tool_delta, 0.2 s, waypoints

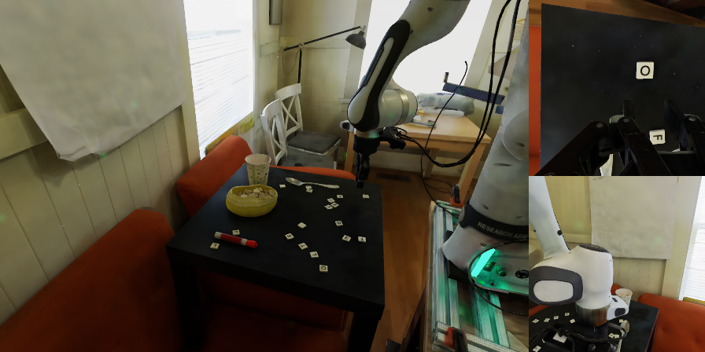R 323 465 839, 2 100 -1, -19 -1 -98, 34. Camera 520, 0 47 88, 100 -1 0

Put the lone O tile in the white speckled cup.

R521504508500498499499
